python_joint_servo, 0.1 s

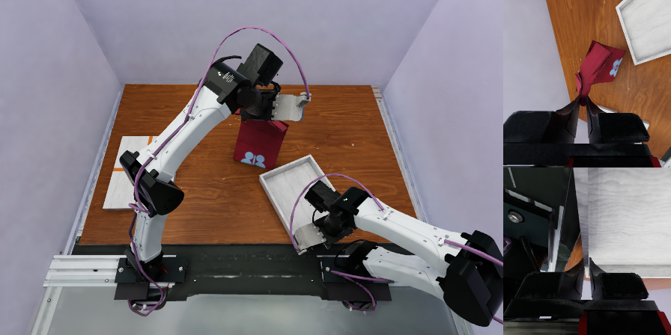R joints 42 62 30 -61 0 -74, 110 -253 43, -2 -4 -100, 91 42 -4, 8. L joints -45 120 138 -73 -4 60, 381 -4 284, 46 -37 -80, -84 10 -53, 11. Camera -118 20 844, 49 -1 -87, 0 -100 2
right.servo_j([0.732, 1.089, 0.530, -1.059, 0.003, -1.285])
right.gripper.move(0.008)
left.servo_j([-0.787, 2.093, 2.408, -1.266, -0.063, 1.042])
left.gripper.move(0.011)

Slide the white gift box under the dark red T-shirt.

right.servo_j([0.949, 1.184, 0.602, -0.991, -0.010, -0.967])
right.gripper.move(0.000)
left.servo_j([-0.788, 2.081, 2.402, -1.274, -0.061, 1.041])
left.gripper.move(0.000)
